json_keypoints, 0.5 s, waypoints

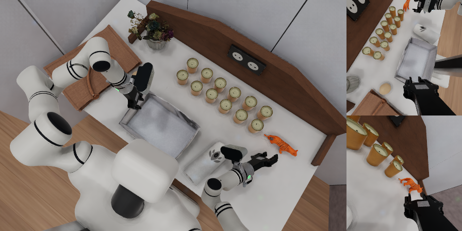R 402 -293 67, 79 -41 -45, 10 -64 76, 45. L 254 237 160, 6 -21 -98, -93 -38 3, 30. Camera 76 -66 1118, 22 17 -96, 59 -81 -1
{"right": {"points": [307.5, -243.5, 121.0, 399.3, -272.5, 42.3, 405.6, -314.1, 91.7]}, "left": {"points": [247.3, 262.1, 277.2, 231.2, 227.3, 160.8, 277.3, 246.0, 159.5]}}

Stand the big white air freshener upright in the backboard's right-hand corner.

{"right": {"points": [305.9, -225.3, 132.2, 390.6, -257.6, 46.9, 385.0, -309.8, 86.5]}, "left": {"points": [249.0, 211.6, 274.0, 249.7, 176.4, 158.8, 265.4, 188.6, 156.9]}}
